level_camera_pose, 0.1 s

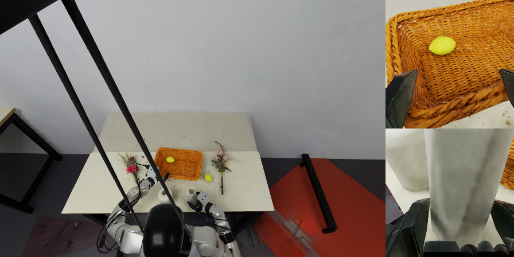R 21 941 308, -74 39 55, 61 5 79, 59. L -152 910 451, 43 40 81, 89 -3 -46, 80. Camera 1014, 2 76 64, 100 -2 0
R505735327426539555561505579059 L462728363543540581589497454080

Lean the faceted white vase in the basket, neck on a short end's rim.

R506728329425532558563510577045 L457724356554530579583496445081
